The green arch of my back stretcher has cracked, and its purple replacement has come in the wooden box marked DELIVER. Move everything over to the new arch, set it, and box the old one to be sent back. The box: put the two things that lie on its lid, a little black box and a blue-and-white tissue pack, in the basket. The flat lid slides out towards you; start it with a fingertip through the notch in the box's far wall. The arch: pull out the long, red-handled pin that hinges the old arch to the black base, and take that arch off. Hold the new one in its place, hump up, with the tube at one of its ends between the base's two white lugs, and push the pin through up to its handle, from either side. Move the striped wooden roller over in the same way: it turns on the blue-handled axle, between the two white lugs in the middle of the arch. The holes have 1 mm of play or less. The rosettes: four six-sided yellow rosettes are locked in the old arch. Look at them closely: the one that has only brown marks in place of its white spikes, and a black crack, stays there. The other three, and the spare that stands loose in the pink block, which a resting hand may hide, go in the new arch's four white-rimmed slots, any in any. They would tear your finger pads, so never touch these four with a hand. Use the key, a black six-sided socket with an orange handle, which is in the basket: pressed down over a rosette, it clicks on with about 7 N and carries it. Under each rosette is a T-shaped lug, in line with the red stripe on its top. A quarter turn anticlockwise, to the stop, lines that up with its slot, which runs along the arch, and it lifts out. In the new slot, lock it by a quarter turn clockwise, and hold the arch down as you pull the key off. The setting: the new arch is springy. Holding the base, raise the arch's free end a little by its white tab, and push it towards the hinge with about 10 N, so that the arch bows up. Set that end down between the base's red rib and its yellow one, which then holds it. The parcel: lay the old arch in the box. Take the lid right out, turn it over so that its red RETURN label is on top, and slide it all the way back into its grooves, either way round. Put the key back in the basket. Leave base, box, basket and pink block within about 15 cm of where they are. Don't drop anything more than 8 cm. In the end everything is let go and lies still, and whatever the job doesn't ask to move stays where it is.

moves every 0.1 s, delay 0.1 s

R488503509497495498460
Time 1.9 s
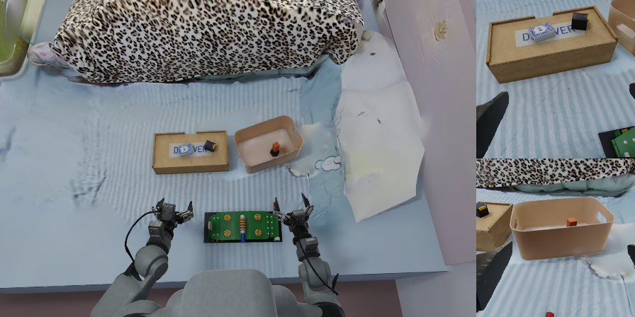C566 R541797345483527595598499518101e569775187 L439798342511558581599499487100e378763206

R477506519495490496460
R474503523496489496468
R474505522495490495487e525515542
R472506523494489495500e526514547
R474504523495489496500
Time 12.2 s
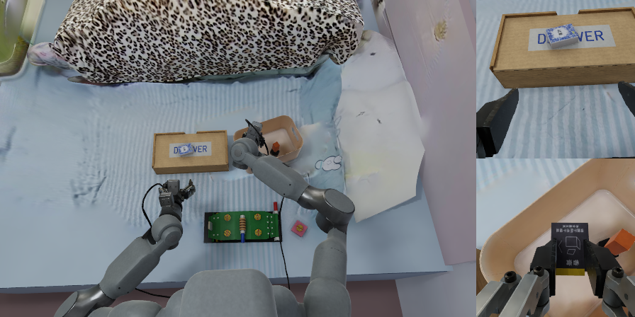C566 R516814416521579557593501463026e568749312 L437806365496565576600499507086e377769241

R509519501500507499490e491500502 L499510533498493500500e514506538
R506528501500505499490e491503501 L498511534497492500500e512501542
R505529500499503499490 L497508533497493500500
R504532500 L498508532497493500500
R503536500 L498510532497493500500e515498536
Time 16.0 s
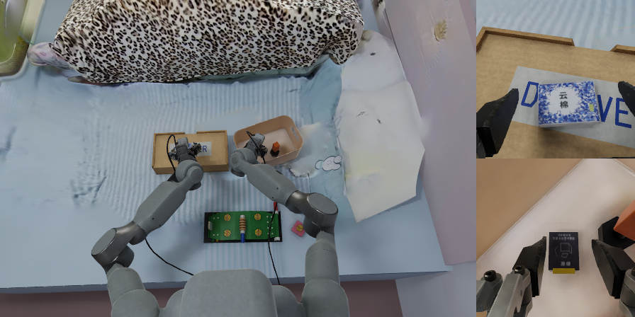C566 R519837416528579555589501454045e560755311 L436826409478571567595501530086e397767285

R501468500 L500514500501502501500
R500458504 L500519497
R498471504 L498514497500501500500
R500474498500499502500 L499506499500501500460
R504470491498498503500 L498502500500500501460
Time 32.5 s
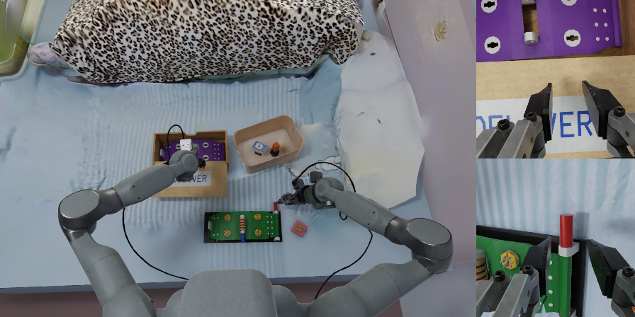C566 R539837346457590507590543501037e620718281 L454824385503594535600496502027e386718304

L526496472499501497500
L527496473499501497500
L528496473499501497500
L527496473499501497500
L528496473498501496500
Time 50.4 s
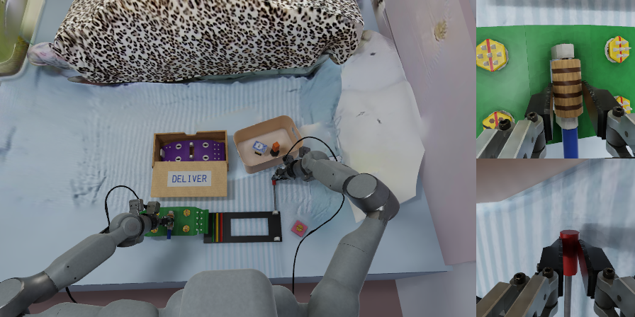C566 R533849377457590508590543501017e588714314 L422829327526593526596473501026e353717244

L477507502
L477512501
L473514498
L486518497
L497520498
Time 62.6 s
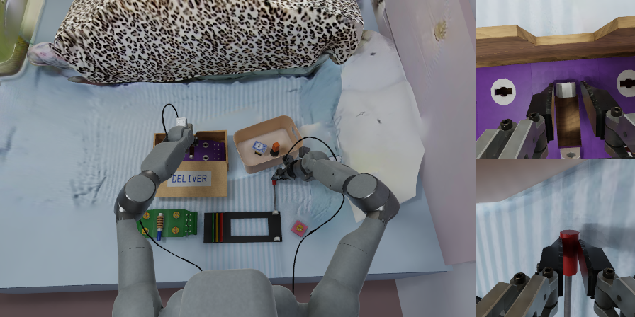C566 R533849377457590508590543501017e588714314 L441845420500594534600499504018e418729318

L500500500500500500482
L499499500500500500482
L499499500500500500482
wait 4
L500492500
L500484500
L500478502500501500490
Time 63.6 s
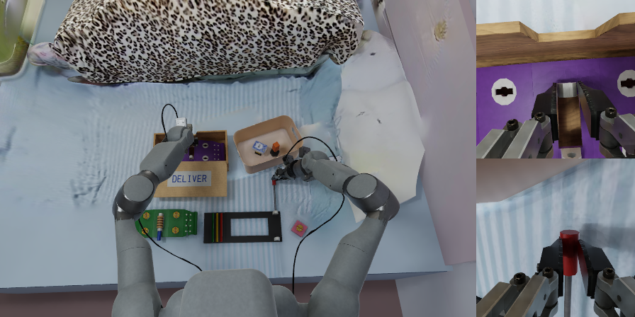C566 R533849377457590508590543501017e588714314 L440844420499594534600499503019e417728318

L501477502
L501475502
L502473502
L503471502
L503470502
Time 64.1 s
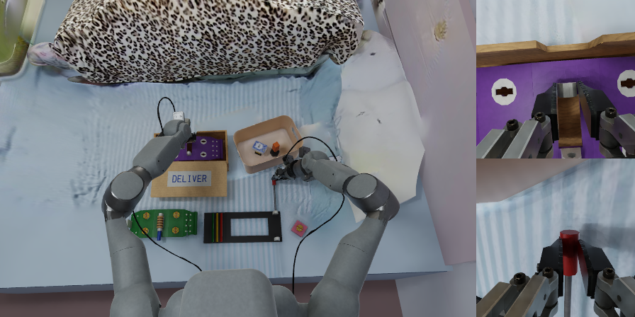C566 R533849377457590508590543501017e588714314 L440832420499594533600500503019e412720317

L503459502e490469499
L503447502e489462498
L500462504
L500486503
L501502498
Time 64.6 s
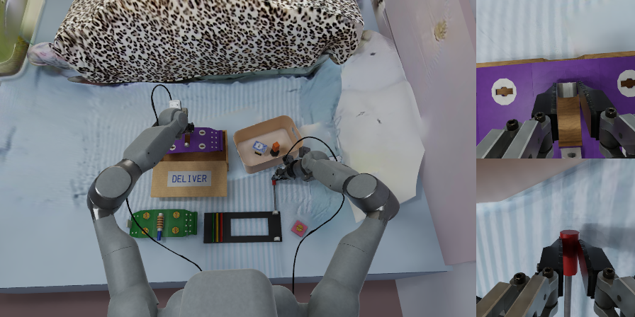C566 R533849377457590508590543501017e588714314 L440815420500594534600499503019e407708317

L501502499
hold
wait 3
L507500487
L513500473
L518500466
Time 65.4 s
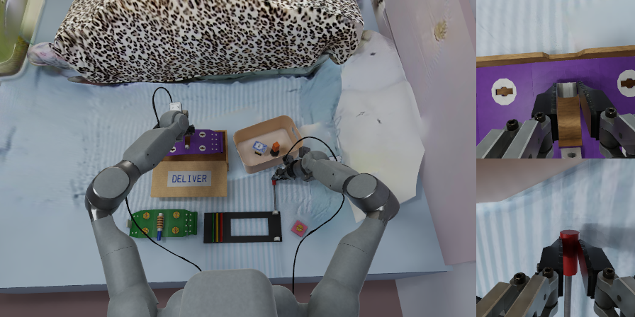C566 R533849377457590508590543501017e588714314 L441816417499594534600500504019e405707316

L520499467
L520499466
L519499467
L520499466
L519498466
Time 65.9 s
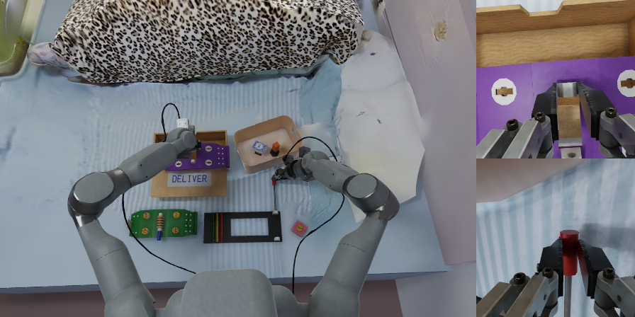C566 R533849377457590508590543501017e588714314 L449816399499594534600500503019e397704311

L519499467
L518499467
L518499466
L518499467e488509492
L518499466e488512493
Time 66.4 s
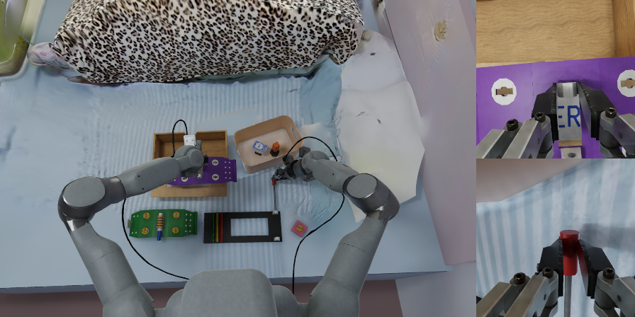C566 R533849377457590508590543501017e588714314 L456816383499594534600500503019e392703309

L519500465
L519500466
L518500466
L518500465e494513496
L518501466e495515496
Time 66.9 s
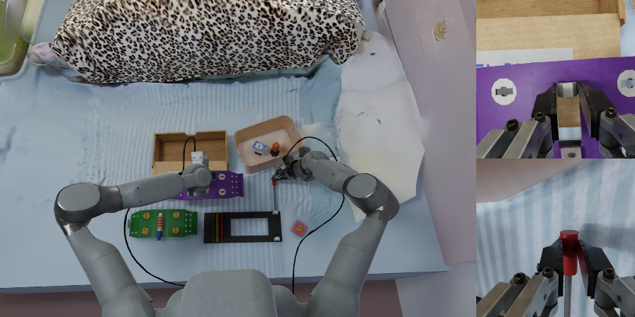C566 R533849377457590508590543501017e588714314 L463816368499594534600500503019e389706307

L519501466
L518500466
L518500466
L520502467e504514502
L521504467e506516504
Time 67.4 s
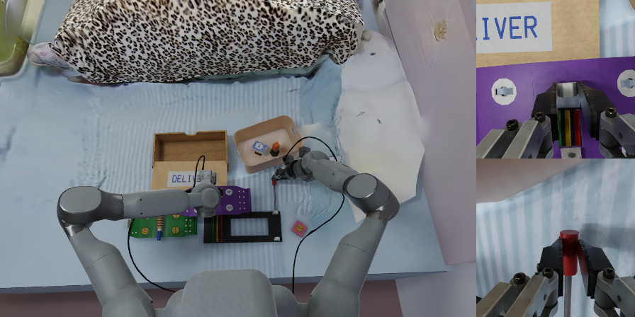C566 R533849377457590508590543501017e588714314 L470817352499594534600500503019e389710307

L522505469
L524507473
L525509475500502499490
L523510476
L523514478
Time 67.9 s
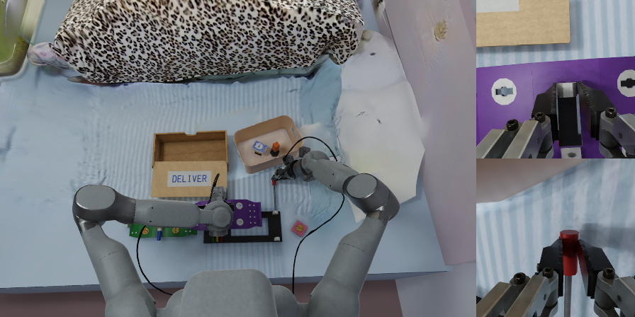C566 R533849377457590508590543501017e588714314 L481820338500594534600499502019e396717311

L526516481500501499490
L525516483
L514510490e517500508
L512508492e515497507
L511507495501500499490
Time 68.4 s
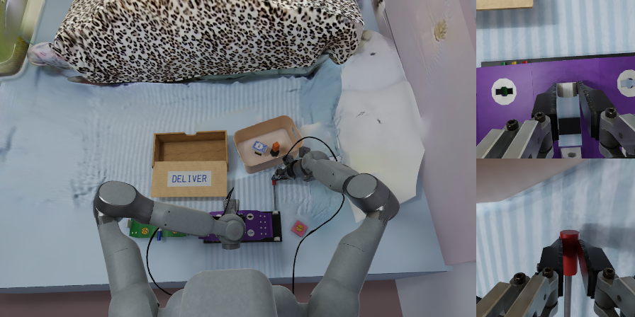C566 R533849377457590508590543501017e588714314 L492827330502594534600498501019e406722315

L512508493
L509508493
L508506495
L506504496e509498504
L506504497e509497504
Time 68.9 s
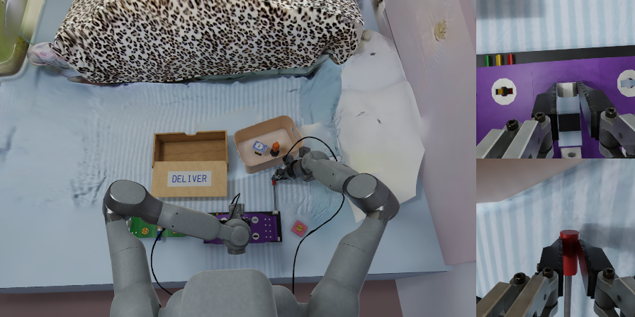C566 R533849377457590508590543501017e588714314 L497830327503594534600497502019e412725317

L506503498
L506503498500501500490
L505503497
L503502498
hold
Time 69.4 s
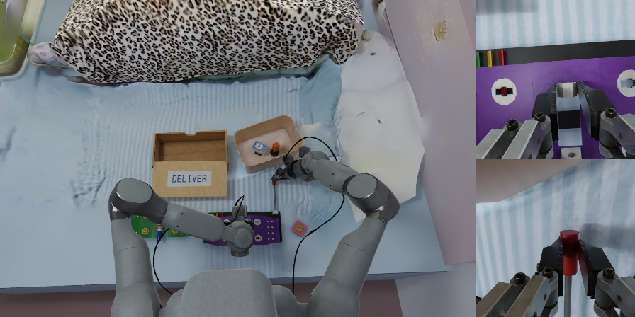C566 R533849377457590508590543501017e588714314 L499831326503594534600497500019e415725318

hold
hold
L501503509502500499490
L500505517505500500490
L498506521505499500490
L499507520505500500490
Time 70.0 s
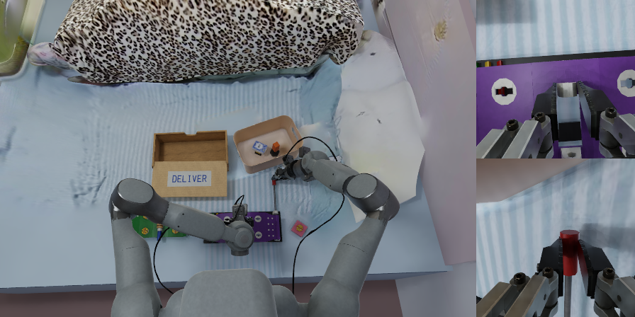C566 R533849377457590508590543501017e588714314 L499833330504592538600496500019e416725318

L499508512503500500490
L499510503
L500511499e500513497
L500511500e499514496
L499507498
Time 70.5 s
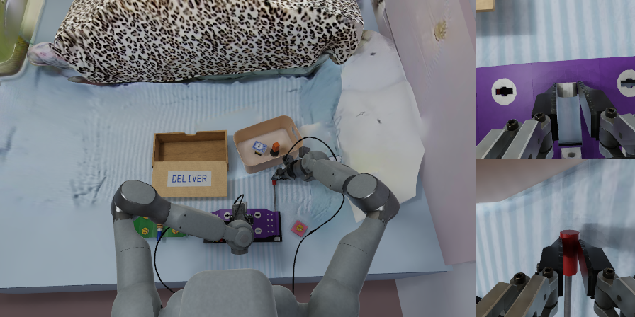C566 R533849377457590508590543501017e588714314 L499838334504591541600496500019e416728317

L500501499
L500499498
L501499497
L501499496
L501500496
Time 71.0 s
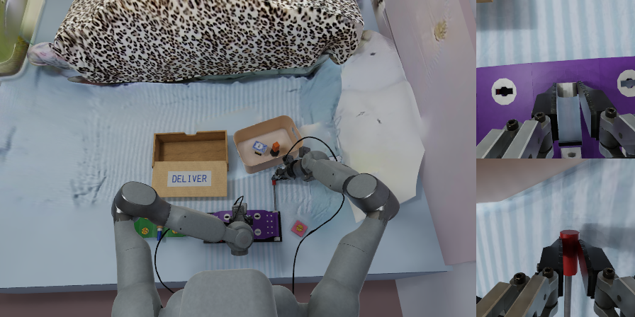C566 R533849377457590508590543501017e588714314 L499838333503591541600496500018e416730317

L501502498
L500505499
L500505500499500500490e498509497
L500505500498500500490e497509497
L500504501497499500490
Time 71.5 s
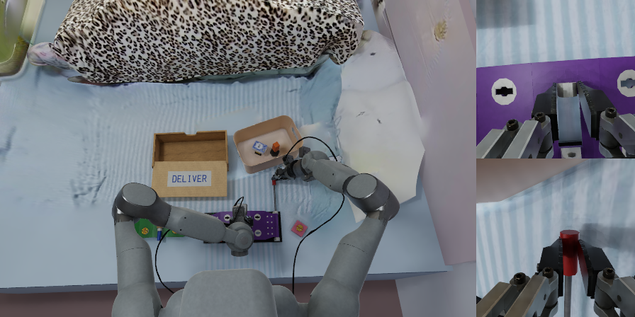C566 R533849377457590508590543501017e588714314 L499840333503591540600496500018e416732316

L500504501497500500490
L501503502497500500490
L500503502
L501503502498500499490
L501504501497500499490
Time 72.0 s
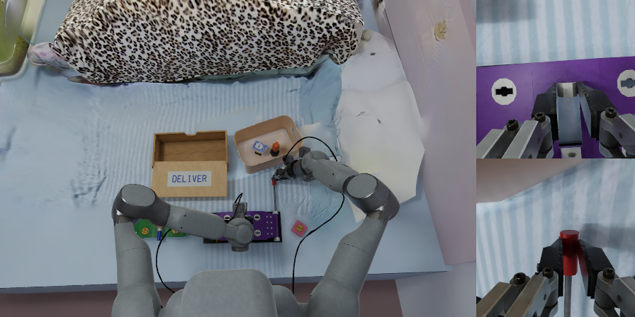C566 R533849377457590508590543501017e588714314 L499842333503593536600497500018e415733316

L500502502
Le498505498
Le498505498
hold
hold
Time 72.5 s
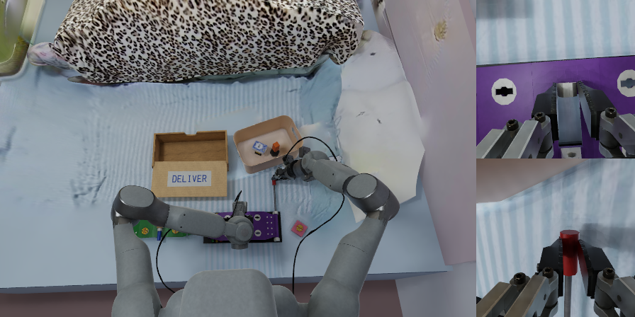C566 R533849377457590508590543501017e589714313 L499843333504594534600496500018e414734315

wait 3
R500500499501501500490 L500499501
R500500498 L500498501500500501490
R501500498
hold
R501500497
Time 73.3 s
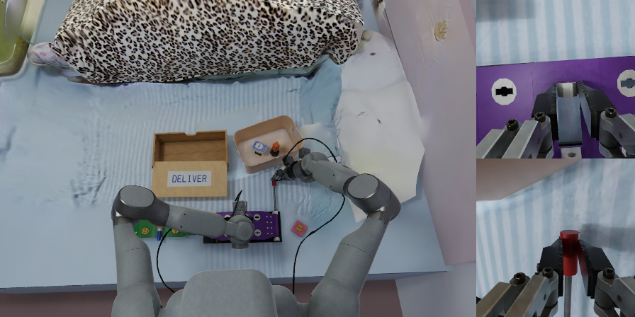C566 R533849377457590509590543501017e589714313 L499842333503594534600497500018e414734315

R501500494
R501500491
R501500491
R501500494
R501500495
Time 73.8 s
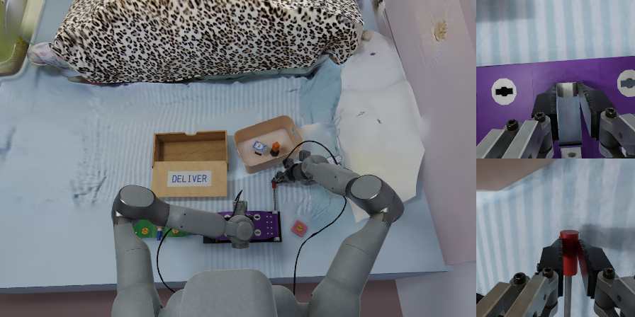C566 R533849374457590509590543501017e591713312 L499842333503594534600497501018e414734315

R502499494
R502499494
R501500497e498495501 Le497504498
Re497496502 Le497504498
hold
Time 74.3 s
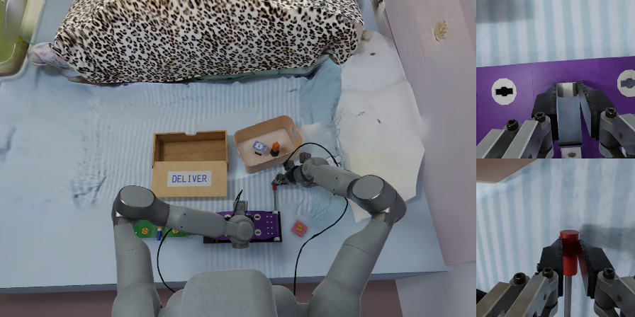C566 R533849372457590509590543501017e592712312 L499842334503594534600497500018e414734315

hold
hold
R501499496
R501499492
R501500489
R500500489
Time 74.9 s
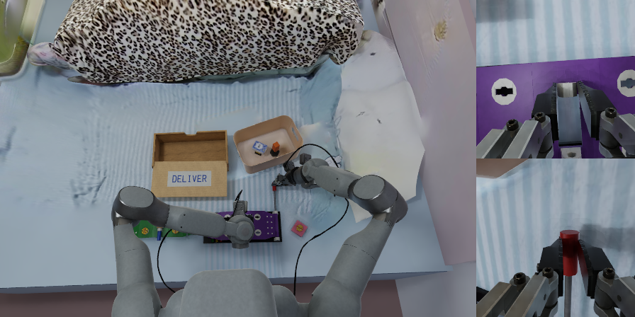C566 R533849370457590509590543501017e592711311 L499842334503594534600497500018e414735315

R501500490
R501500490
R501500490
R501499489
R501499489
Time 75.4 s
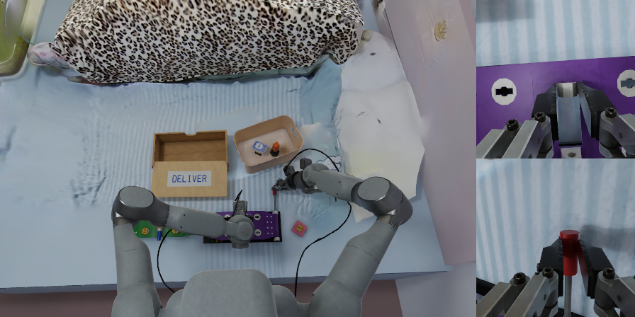C566 R533849365457590509590543501017e595709310 L499842334503594534600497500018e414735315

R501500490
R501500490
R501500490
R501500489
R501500489
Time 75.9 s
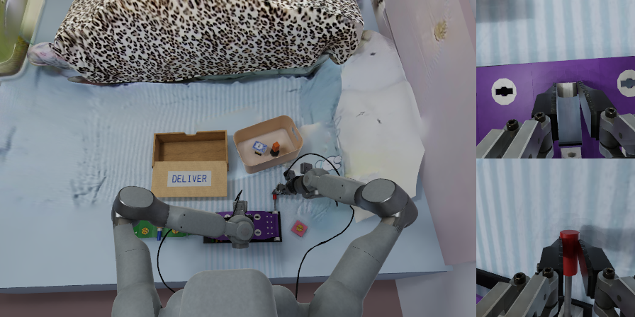C566 R533849360457590509590543501017e597708308 L499842334503594534600497500018e414735315

R501499489
R501499490
R501500490
R501500490
R501500489
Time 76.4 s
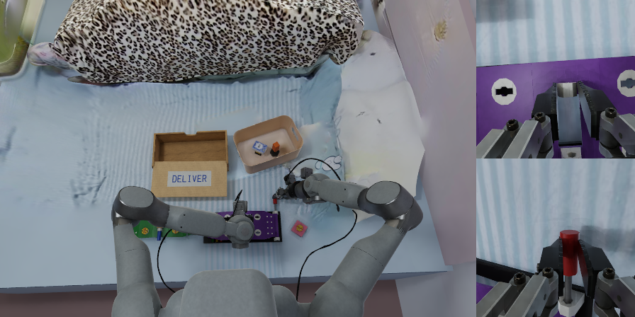C566 R533849355457590509590543501017e599708306 L499842334503594534600497500018e414735315

R501499490
R501500489
R501500490e509502493
R501500493e507503494
R500500494
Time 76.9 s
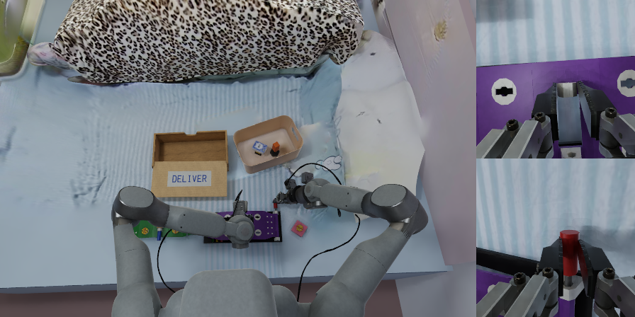C566 R534849350457590509590543501017e602707304 L499842333503594534600497500018e414735315

R500500493
R500500493
R500500492
R500500492
R501499493
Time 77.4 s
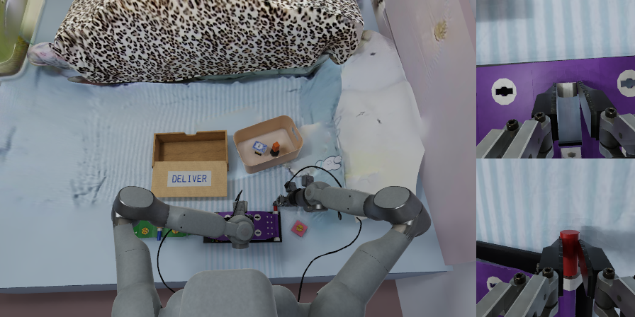C566 R533849347457590509590543501017e603707303 L499842333503594534600497500018e414735315

R500499496
R500500496
R500501497
R500501497
R500500497
R500500497
R500501497
R500501497
R500500497
R500500497
R500501497
R500501497
R500501497
R500501497
R500500497
R500500497
R500501498
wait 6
R500500498500499500520 L500500500500500500518
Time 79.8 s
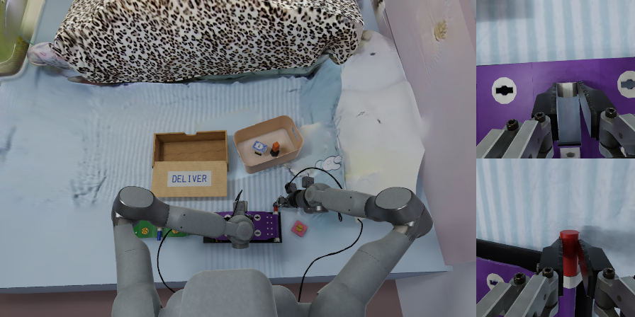C566 R534848347457590509590543501017e604707302 L499842333503594534600497500019e414735315

R500500499500499500520 L500500500500500500518
R500500500500500500516 L500500499499500500515
R500499503501500500505 L501501496499500500505
R500499503 L501501497
R501499503 L501501497
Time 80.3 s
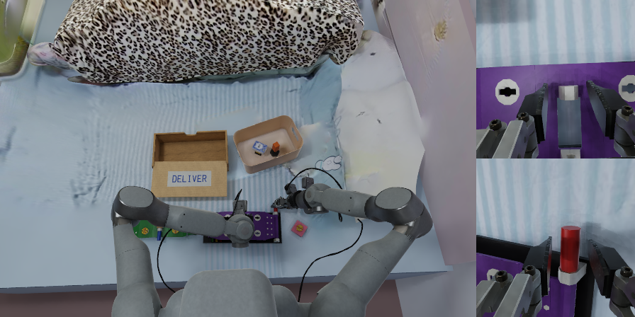C566 R533849345457590508590543502035e606706300 L499842334502594534600497501035e413734315

R501499503 L501501497
R500499504 L501501497
R500499504 L501501497
R508483502 L499482490500502500500
R515466500501502501500 L497462484
R517461496504503503495 L489465488501508500506
R512466488506502505495 L480479494502514500506
R507477487504501505500e527497464 L478491495501511501500
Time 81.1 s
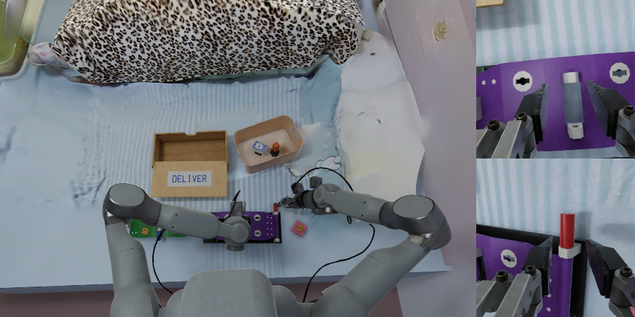C566 R540837341454588512589547502032e614701290 L494831331505593535600498490040e407727314

R505478486505502506500e527502459 L478493495501511502500
R506474484507503508500 L475493496501514502500
R505478483505502507500 L475495497501511502500
R501488494503501503500 L473495497501513502500
R499494503 L469495495501517502500
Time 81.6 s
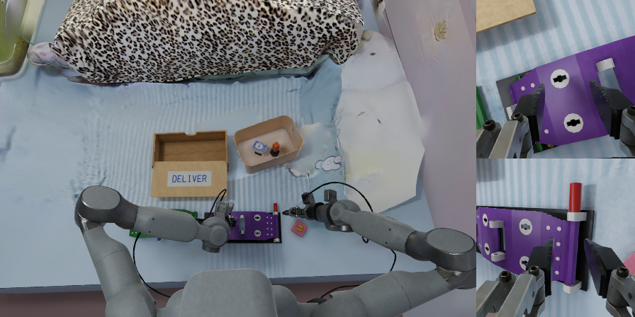C566 R542828333446582518584554503031e624701272 L482828330511593536595501468041e392718308

R500497505 L474497497501510502500e472489480
R502498505 L475498495501511502500e472492478
R502498505 L472498495501516502500
R501498505 L476500496500509502500
R501498505 L476500496500510502500
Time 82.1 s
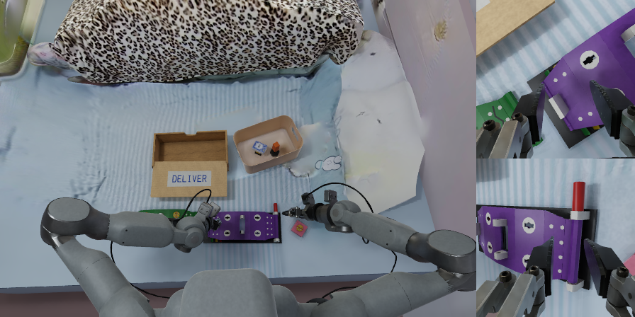C566 R542828332446582518584554504031e625701271 L468827330515592536586506449041e377710296

R501498505 L471500495501517502500
R501498505 L473501497501509502500e479490474
R501498505 L475501496500509501500e481491474
R501498504 L472500495501516501500
R501499503 L474501498501509502500
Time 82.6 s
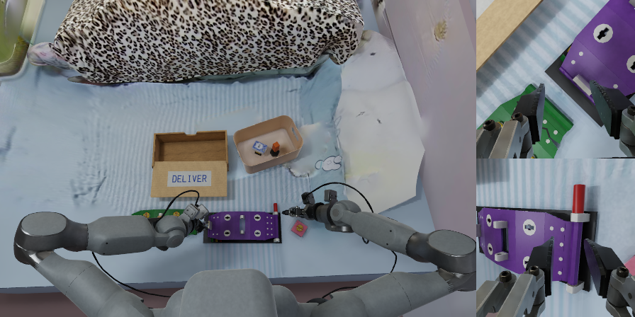C566 R542828333446582519584554504031e625701271 L458826329522591534571509430041e369705286

L474501498500509502500
L470500497501516502500
L472501501501509503500e493485484
L473502499501509503500e495485486
L470500497502516502500
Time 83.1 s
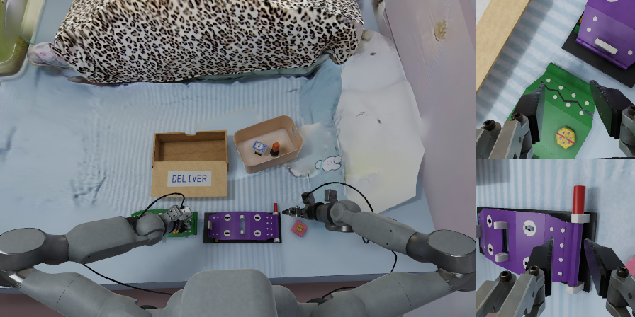C566 R542828334446582519584554504031e625701271 L444826328527591531551514415041e361698273

L473502499501509502500
L473501500501509502500
L470501498501516502500
L473502501500508502500
L474503501501508502500
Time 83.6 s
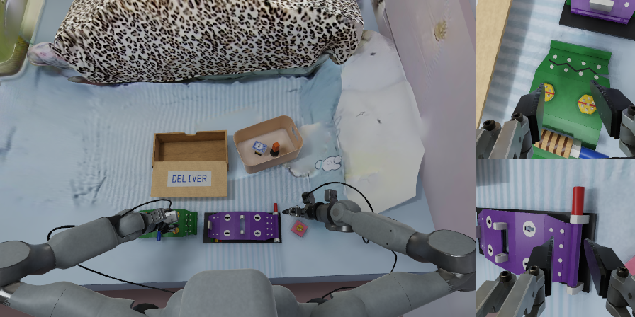C566 R542828334446582519584554504031e625701271 L430827328530592527532517407041e358694264

L471504497502515502500
L473505499501509502500
L476506500501508502500
L477507498501512501500
L473509499500510502500
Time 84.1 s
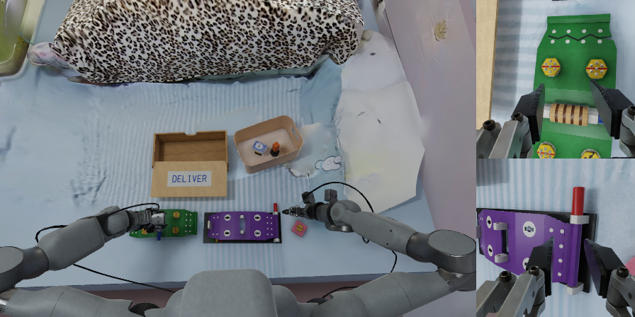C566 R542828334446582519584554504031e625701271 L419829328534591522509520403041e357693261

L483505500500505502500e498504496
L488504500500504501500e498504496
L489504499500505500500
L487505500501505501500
L489505498500504501500
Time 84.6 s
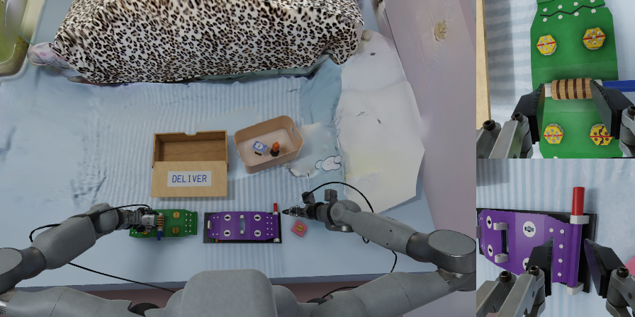C566 R542828334446582519584554504031e625701271 L411831328534592520499522402041e357693260

L492504497500504501500
L492504498500504501500
L493504498500503500500
L492504498500503501500
L493503498
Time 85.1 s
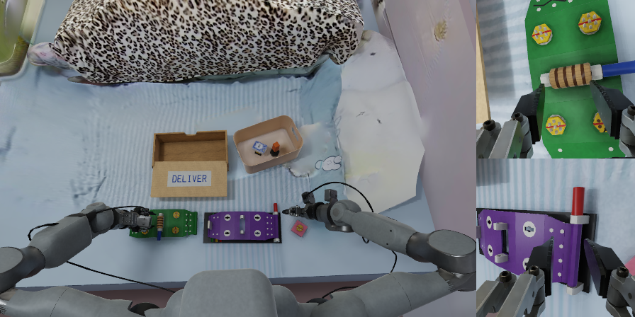C566 R542828334446582519584554504031e625701271 L407832328534592519492523403041e357693261

L497502498504514503500
L499501498508526505500
L500500499509528505500
L499500500510527506500e500501500
L499501499510528506500e499502498
